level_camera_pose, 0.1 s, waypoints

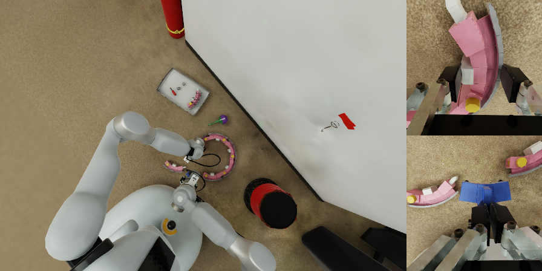R -68 1117 -173, 2 99 10, 83 4 -55, 8. L -14 1246 26, 11 99 12, -80 1 60, 47. Camera 1267, 0 100 6, 100 0 0
R483779207502599510583504445008 L496811256511599512420501560047

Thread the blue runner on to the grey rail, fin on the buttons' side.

R481785210503600509576504435000 L496811257510599512420501560021
